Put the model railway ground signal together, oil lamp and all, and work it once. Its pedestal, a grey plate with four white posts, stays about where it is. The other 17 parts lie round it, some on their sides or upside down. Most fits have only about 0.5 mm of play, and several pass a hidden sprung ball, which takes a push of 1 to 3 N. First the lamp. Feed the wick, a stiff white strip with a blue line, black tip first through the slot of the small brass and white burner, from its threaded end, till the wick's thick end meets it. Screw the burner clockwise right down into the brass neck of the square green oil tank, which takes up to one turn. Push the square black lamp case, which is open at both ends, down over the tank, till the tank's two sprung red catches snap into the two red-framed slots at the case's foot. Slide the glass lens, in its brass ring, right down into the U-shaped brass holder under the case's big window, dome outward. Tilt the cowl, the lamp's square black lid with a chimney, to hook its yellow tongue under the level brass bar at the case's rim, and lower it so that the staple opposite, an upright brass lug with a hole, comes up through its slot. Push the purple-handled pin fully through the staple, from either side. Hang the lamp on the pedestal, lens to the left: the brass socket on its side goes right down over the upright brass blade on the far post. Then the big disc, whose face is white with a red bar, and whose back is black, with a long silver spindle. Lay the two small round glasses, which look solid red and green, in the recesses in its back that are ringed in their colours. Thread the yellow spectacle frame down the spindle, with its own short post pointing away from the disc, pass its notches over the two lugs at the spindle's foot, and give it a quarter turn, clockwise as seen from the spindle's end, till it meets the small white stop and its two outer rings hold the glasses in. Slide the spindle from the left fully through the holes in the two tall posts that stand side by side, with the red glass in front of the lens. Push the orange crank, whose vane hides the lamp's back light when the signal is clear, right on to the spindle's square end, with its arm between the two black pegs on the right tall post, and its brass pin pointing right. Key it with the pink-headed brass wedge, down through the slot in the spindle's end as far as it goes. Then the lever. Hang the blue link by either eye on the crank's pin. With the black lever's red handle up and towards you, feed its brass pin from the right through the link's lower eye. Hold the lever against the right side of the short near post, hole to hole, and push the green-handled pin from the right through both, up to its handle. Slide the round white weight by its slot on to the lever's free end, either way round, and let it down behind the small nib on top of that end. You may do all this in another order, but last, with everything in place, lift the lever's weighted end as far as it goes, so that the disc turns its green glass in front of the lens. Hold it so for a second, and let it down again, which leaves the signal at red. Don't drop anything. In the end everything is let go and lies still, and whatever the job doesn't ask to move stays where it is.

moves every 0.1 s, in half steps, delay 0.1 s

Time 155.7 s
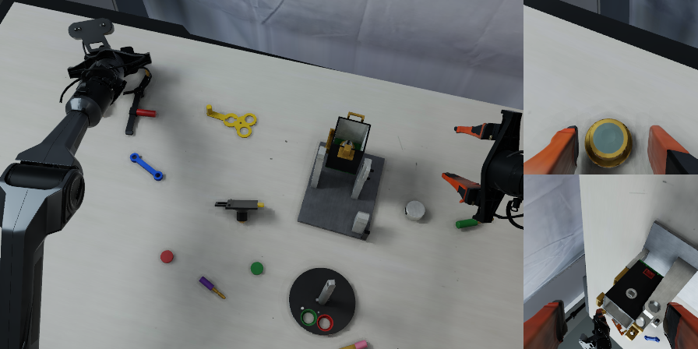C565 R574674342458565564486565425069 L417716424486566574598498521048

L491506506
L492502502
L494500499
L496498499
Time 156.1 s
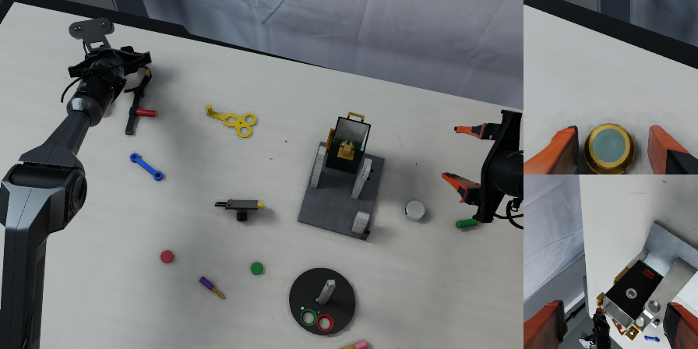C565 R574674342458565564486565425069 L416717424486566573598498521048

L496498499
L495498497
L495500497
hold
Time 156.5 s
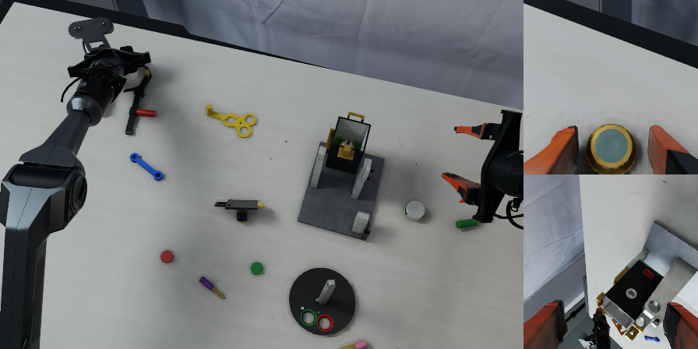C565 R574674342458565564486565425069 L416717424485567573598498522048

hold
hold
L500498500500500500460
L500498500500500500460
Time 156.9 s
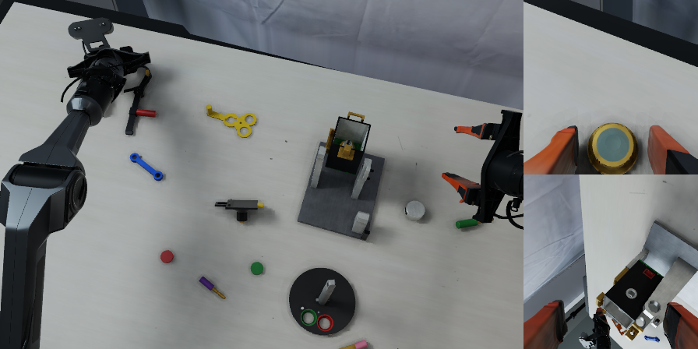C565 R574674342458565564486565425069 L416717424485567573598498522029

L500498500500500500468
L500498500500500500474
L500498500500500500474
L500498500500500500474
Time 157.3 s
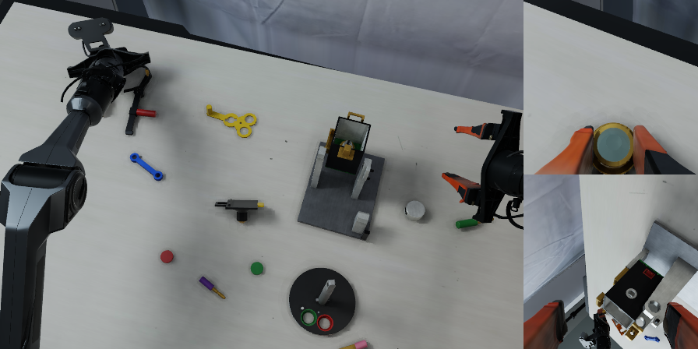C565 R574674342458565564486565425069 L416717424485567573598498522027

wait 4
L500488500
L500474498
L502458500502498500490
L507442502
L532434505508504492490
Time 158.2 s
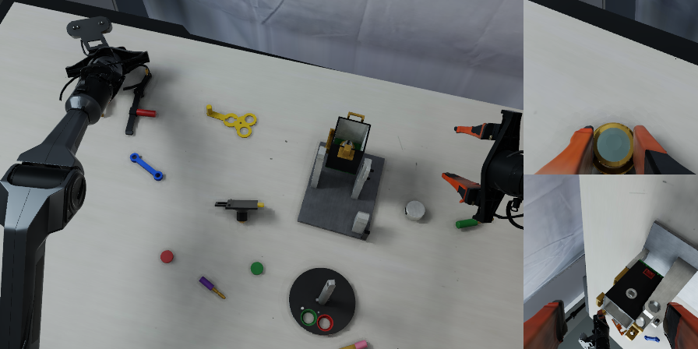C565 R574674342458565564486565425069 L415713423484568571597499524027

L560430508513508487490
L580438507518510479490
L598450507519512475490
L594462506517512477490
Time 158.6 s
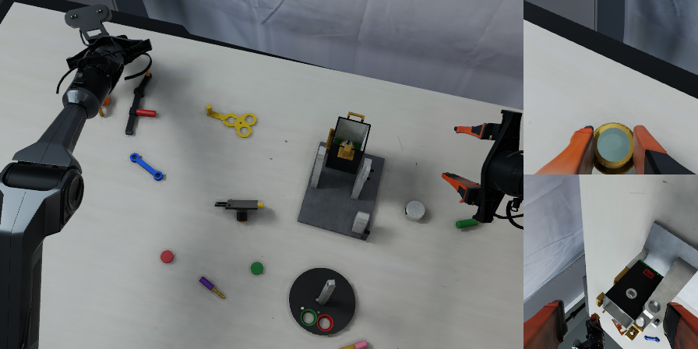C565 R574674342458565564486565425069 L422706424490565575597490521027

L595466502519512475490
L597468499518512473490
L598466499518514471490
L601466494518516471490
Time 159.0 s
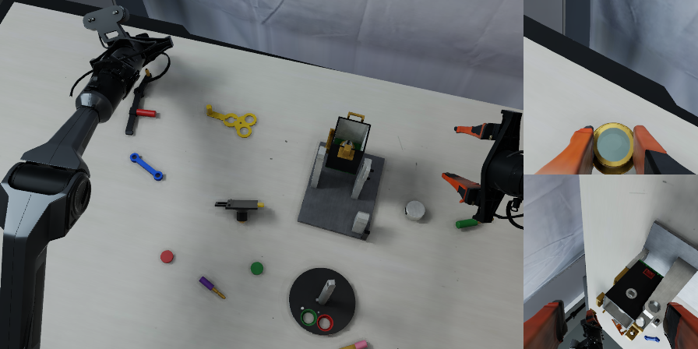C565 R574674342458565564486565425069 L435705423502561579596476516027

L604466489517514469490
L600468488517514469490
L601468484515514468490
L602468479515516470490
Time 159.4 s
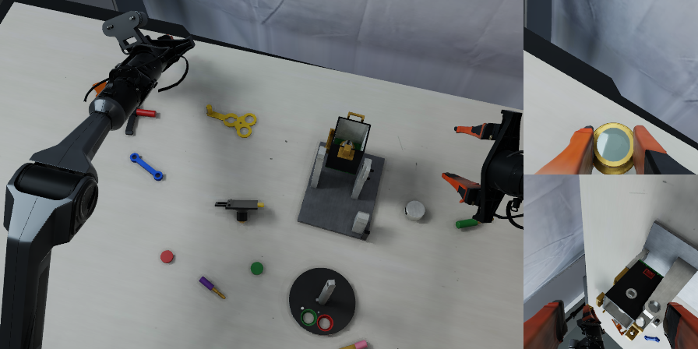C565 R574674342458565564486565425069 L451704421517554582590458509027

L594468479516516471490
L597468475513514468490
L598468470512514466490
L589468470511514469490
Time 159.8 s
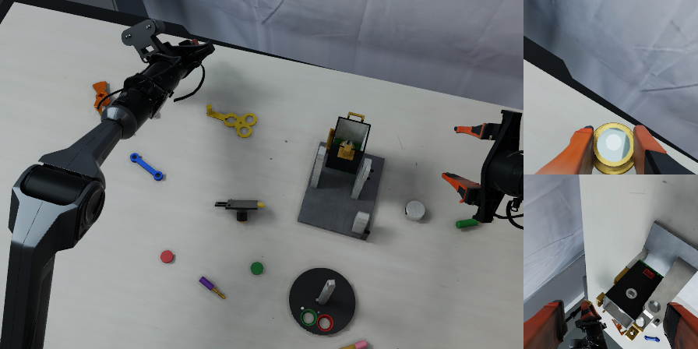C565 R574674342458565564486565425069 L462704417528549582584446503027

L590466466511516469490
L590466462508516465490
L584466463509516469490
L585466459508516467490
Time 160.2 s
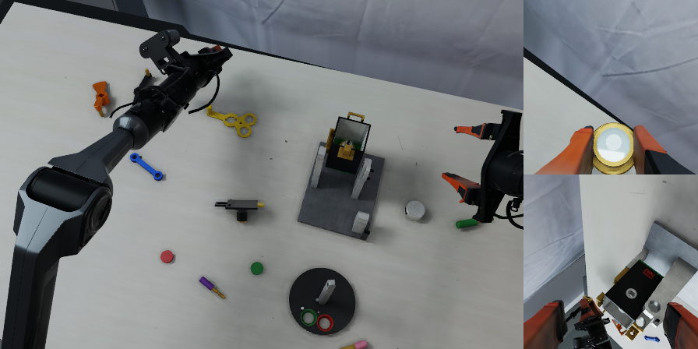C565 R574674342458565564486565425069 L476703411542541581573432497027

L587466452507518468490
L579466454505516470490
L578464450505516468490
L579462446504518466490
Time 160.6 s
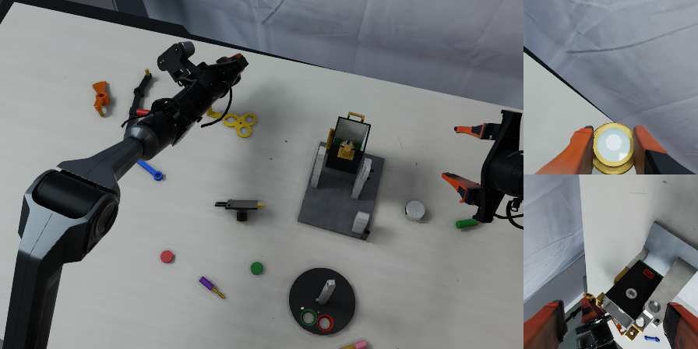C565 R574674342458565564486565425069 L485703406551535579563423494027

L570464450503518468490
L571464444502518467490
L574464439502520467490
L566466443501518471490
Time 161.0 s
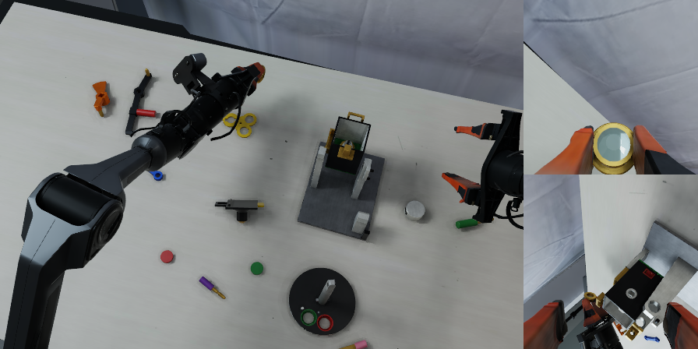C565 R574674342458565564486565425069 L495701398561527574549413492027

L567464438500518467490
L568462432498520466490
L559464438499518469490
L558464434499518469490
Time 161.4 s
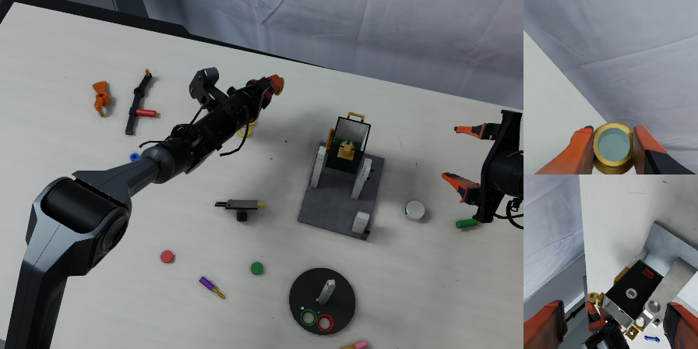C565 R574674342458565564486565425069 L506700388571519568533406492027

L561464428498520467490
L554464435497518470490
L553464432494518468490
L549464431494518468490
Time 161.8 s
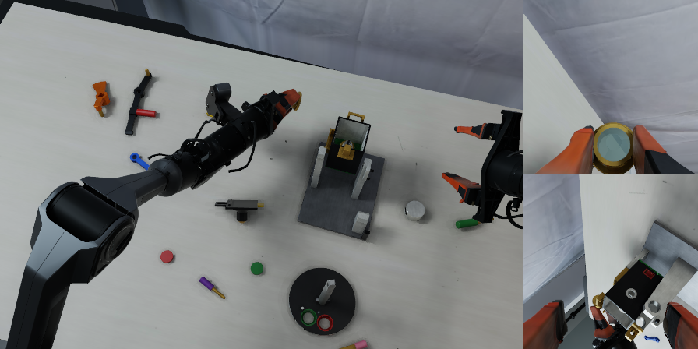C565 R574674342458565564486565425069 L513699380577513562521402494027

L546464433495518470490
L543468440496516474490
L538474452499512478490
L531476459500510482490
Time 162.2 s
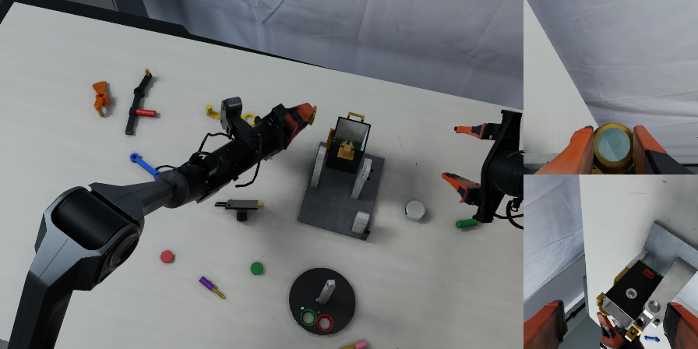C565 R574674342458565564486565425069 L520697371582506556509400498027

L527480467500508484490
L522484472499506486490
L518486473499506488490
L517490475499506488490
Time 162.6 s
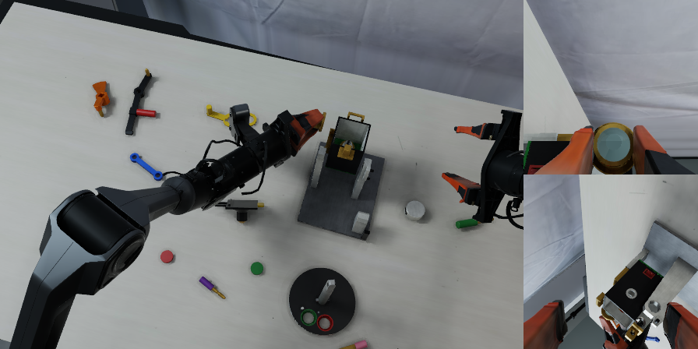C565 R574674342458565564486565425069 L523696368584503554504400499027

L517490475499506488490
L519490475499506488490
L515492478500506492490
L512494483501504494490
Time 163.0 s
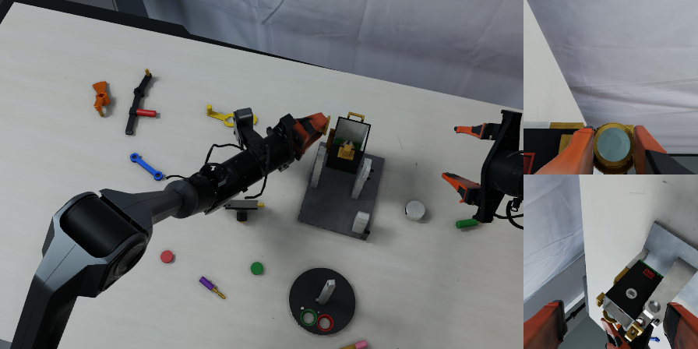C565 R574674342458565564486565425069 L525696366585501553501400500026

L507496488501504494490
L506494490501504494490
L506494490501504494490
L507494488503504495490
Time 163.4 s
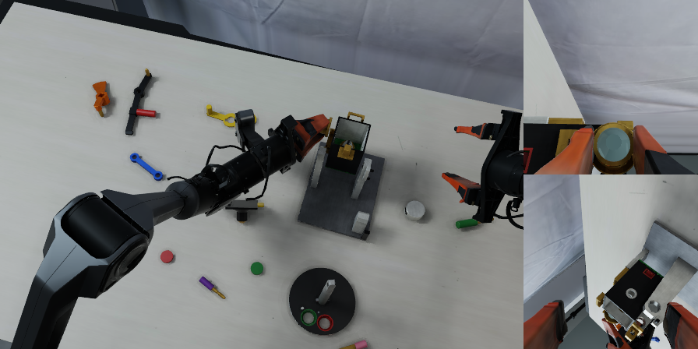C565 R574674342458565564486565425069 L526695365585499553499400500026

L506498490
L504500493
L503502495
hold
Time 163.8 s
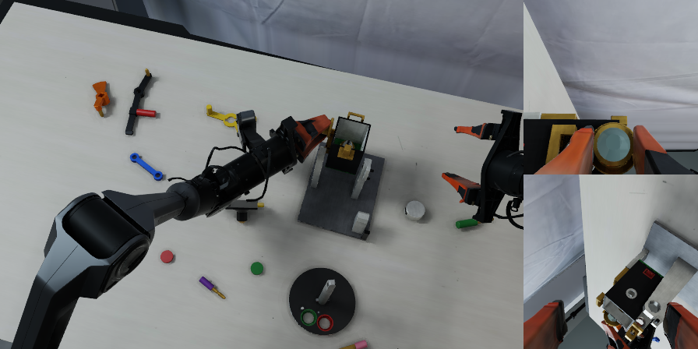C565 R574674342458565564486565425069 L526695364586498552498400500026

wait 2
L504502499
L506502499
L507504496
L507502496500502502490
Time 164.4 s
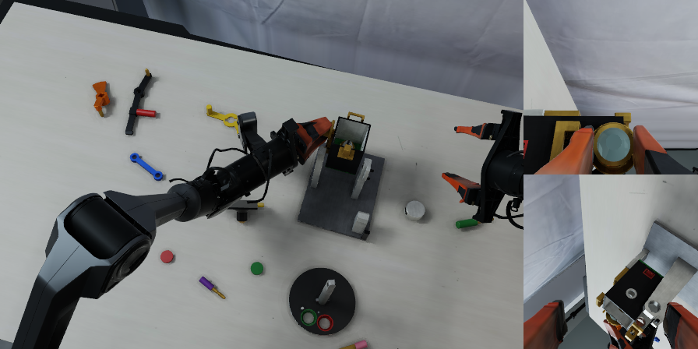C565 R574674342458565564486565425069 L527696363586499551499400500026

L506502499
L502504501
L502508501
L502508501
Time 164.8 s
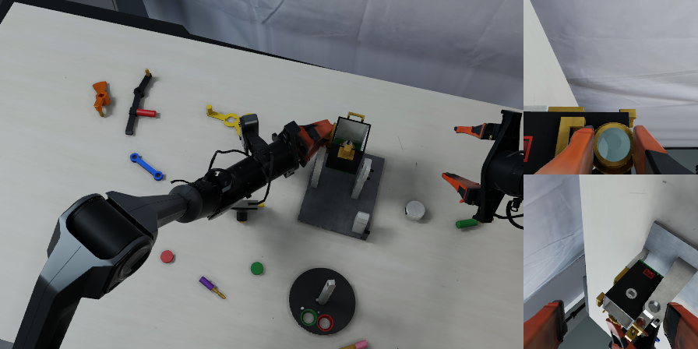C565 R574674342458565564486565425069 L527697363586499551499400500026

L502504501
L503504503
L503502503
L503504503
